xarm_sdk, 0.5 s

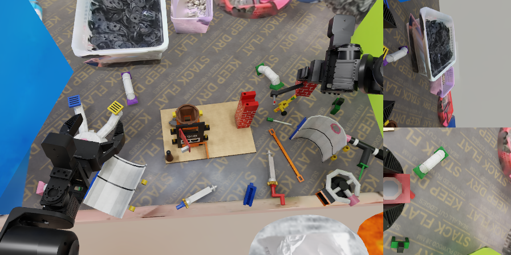R 629 -341 182, 50 -6 -86, -13 -99 0, 40. L 476 222 234, 95 -17 -24, -18 -98 0, 94. Camera 146 3 873, 42 0 -91, 0 -100 0
right.set_servo_cartesian([628.8, -340.6, 182.3, -179.9, -30.5, -7.6])
right.set_gripper_position(359)
left.set_servo_cartesian([475.8, 221.6, 234.2, -179.3, -75.9, -10.9])
left.set_gripper_position(850)

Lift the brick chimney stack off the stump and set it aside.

right.set_servo_cartesian([643.7, -397.6, 133.4, -179.8, -29.9, -12.6])
right.set_gripper_position(0)
